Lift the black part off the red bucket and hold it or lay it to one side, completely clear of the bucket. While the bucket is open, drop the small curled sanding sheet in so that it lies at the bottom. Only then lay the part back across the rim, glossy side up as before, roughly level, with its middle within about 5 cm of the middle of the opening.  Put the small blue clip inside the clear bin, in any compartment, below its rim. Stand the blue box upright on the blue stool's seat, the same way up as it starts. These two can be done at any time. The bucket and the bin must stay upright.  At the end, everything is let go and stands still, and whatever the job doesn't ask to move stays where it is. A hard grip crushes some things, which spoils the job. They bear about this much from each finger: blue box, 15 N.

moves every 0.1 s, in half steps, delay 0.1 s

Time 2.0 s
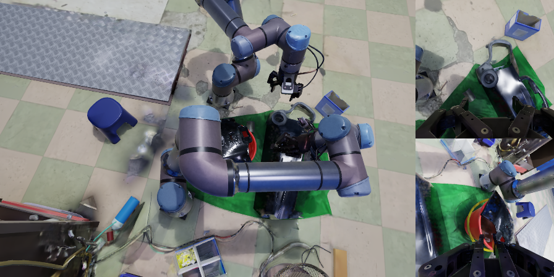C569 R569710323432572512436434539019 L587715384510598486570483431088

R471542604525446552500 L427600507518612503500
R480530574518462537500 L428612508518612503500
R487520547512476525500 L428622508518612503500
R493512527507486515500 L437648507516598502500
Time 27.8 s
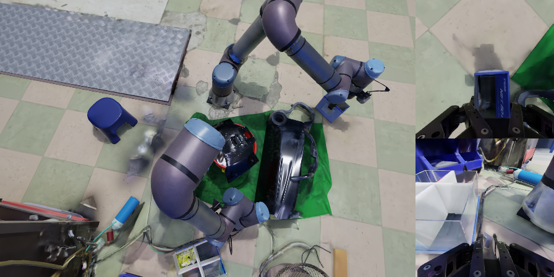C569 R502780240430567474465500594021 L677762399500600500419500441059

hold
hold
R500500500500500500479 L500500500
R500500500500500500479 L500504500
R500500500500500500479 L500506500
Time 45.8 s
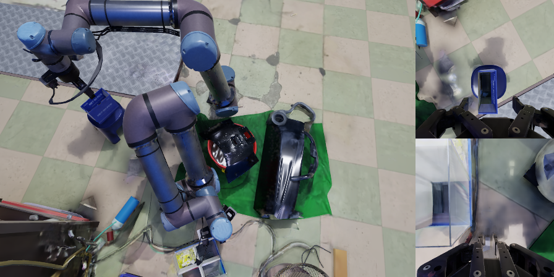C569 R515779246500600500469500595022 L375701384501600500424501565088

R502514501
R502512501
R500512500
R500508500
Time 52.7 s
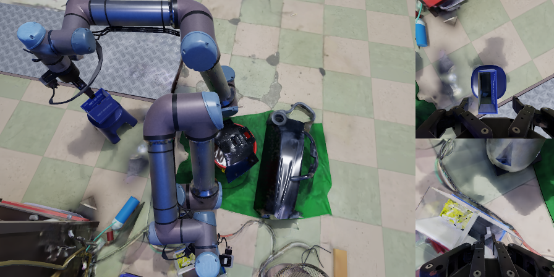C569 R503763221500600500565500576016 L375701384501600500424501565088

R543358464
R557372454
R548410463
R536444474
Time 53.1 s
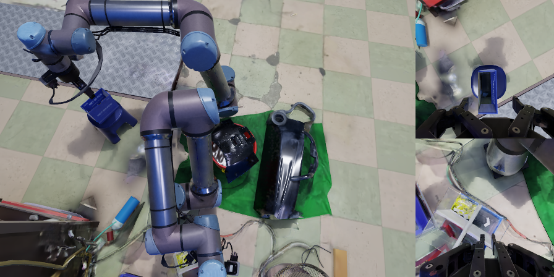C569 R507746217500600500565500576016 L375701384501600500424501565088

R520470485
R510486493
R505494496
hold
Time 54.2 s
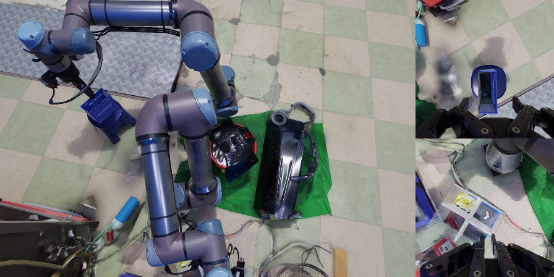C569 R510741215500600500565500576016 L375701384501600500424501565088

hold
hold
hold
hold
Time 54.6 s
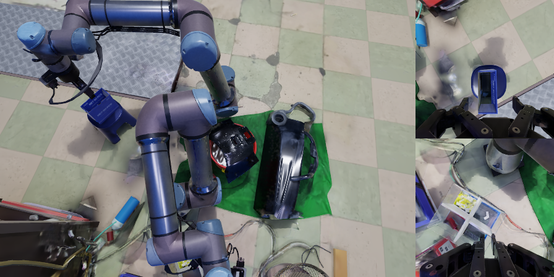C569 R510741215500600500565500576016 L375701384501600500424501565088

hold
hold
hold
hold
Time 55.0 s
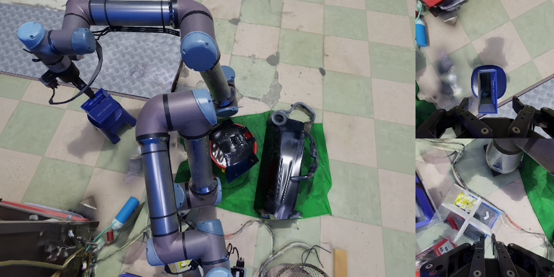C569 R510741215500600500565500576016 L375701384501600500424501565088

hold
hold
hold
hold
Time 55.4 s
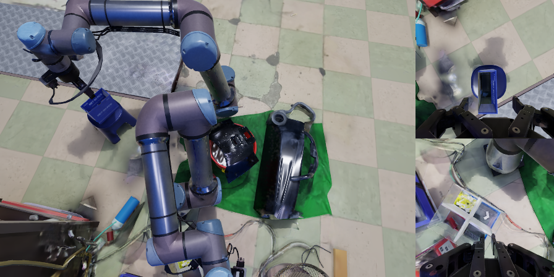C569 R510741215500600500565500576016 L375701384501600500424501565088

done
